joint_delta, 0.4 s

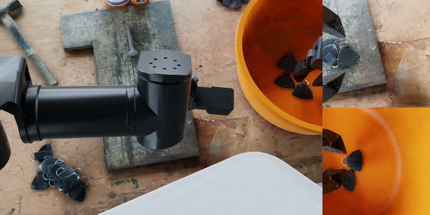R joints -59 -64 73 -78 33 -49 63, 406 -401 37, -1 -1 -100, 41 91 -1, 32. L joints 105 170 81 -101 20 79 -49, 358 -29 35, -1 0 -100, -97 25 1, 69. Camera 144 12 839, 30 -5 -95, -17 -99 0

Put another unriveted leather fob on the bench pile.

R438438473400356506650501 L515508492524492487507488
